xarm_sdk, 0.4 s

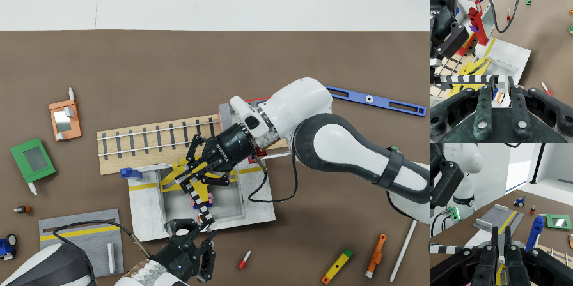R 475 76 228, -53 83 -17, 83 55 9, 10. L 366 21 219, 38 -49 -78, -83 -55 -6, 25. Camera 454 15 873, 15 -1 -99, 0 -100 1
right.set_servo_cartesian([475.0, 75.7, 228.2, 152.6, -78.9, 150.6])
right.set_gripper_position(93)
left.set_servo_cartesian([365.7, 21.0, 218.9, -175.5, -38.5, -59.5])
left.set_gripper_position(242)

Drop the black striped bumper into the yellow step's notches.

right.set_servo_cartesian([475.0, 76.0, 228.3, 152.4, -78.9, 150.8])
right.set_gripper_position(0)
left.set_servo_cartesian([366.0, 21.8, 218.7, -175.3, -38.4, -59.6])
left.set_gripper_position(0)
